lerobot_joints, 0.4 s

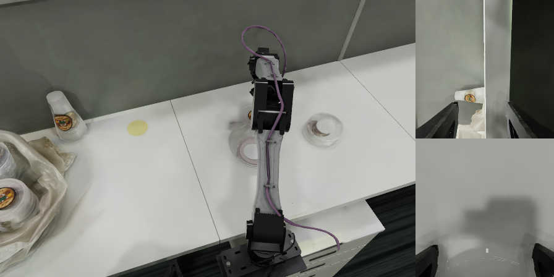R joints -23 153 134 -61 17 58, 484 -469 19, 3 -33 -94, -99 -13 1, 80. L joints -125 157 55 -77 -70 -89, 48 6 3, 96 -27 -1, -1 1 -100, 40. Camera -221 4 855, 60 -20 -78, -32 -95 0
{"right_j1.pos": -22.9, "right_j2.pos": 153.3, "right_j3.pos": 134.2, "right_j4.pos": -61.5, "right_j5.pos": 17.3, "right_j6.pos": 58.0, "right_grip.pos": 89, "left_j1.pos": -125.3, "left_j2.pos": 157.0, "left_j3.pos": 54.7, "left_j4.pos": -77.0, "left_j5.pos": -70.1, "left_j6.pos": -89.2, "left_grip.pos": 44}

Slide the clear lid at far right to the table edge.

{"right_j1.pos": -22.3, "right_j2.pos": 152.2, "right_j3.pos": 131.5, "right_j4.pos": -60.3, "right_j5.pos": 16.9, "right_j6.pos": 58.4, "right_grip.pos": 89, "left_j1.pos": -125.3, "left_j2.pos": 157.0, "left_j3.pos": 54.7, "left_j4.pos": -77.0, "left_j5.pos": -70.1, "left_j6.pos": -89.2, "left_grip.pos": 45}
